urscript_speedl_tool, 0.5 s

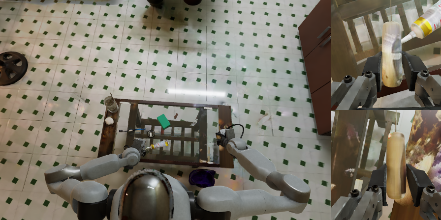R 370 1418 331, -7 94 34, 99 1 16, 26. L -136 1407 266, 11 94 33, 94 0 -34, 26. Camera 1473, 1 93 36, 100 -1 0

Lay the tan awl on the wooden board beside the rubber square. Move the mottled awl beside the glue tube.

speedl(in_tool([-0.037, 0.062, 0.054, -0.14, -0.01, 0.34]), a=5) # right
rq_move(225) # right
speedl(in_tool([0.087, 0.238, 0.040, 0.01, -0.01, -0.02]), a=5) # left
rq_move(220) # left
